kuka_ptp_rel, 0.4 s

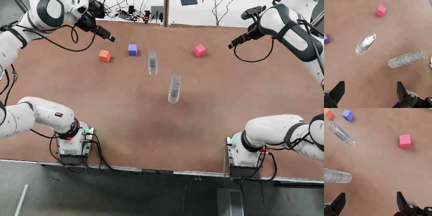R joints 10 -32 0 -137 24 117 -34, 422 -363 407, 16 40 -90, 60 -77 -23, 90. L joints -14 -34 -4 -138 -37 117 29, 386 279 435, 10 -57 -81, -57 -70 42, 90. Camera -266 -20 1124, 39 1 -92, 7 -100 1

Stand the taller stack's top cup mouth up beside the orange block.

R: PTP_REL {A1 5.88, A2 -3.59, A3 -0.47, A4 -7.23, A5 7.52, A6 6.80, A7 -9.93}
L: PTP_REL {A1 -6.80, A2 -2.35, A3 0.78, A4 -6.97, A5 -10.67, A6 6.42, A7 12.08}
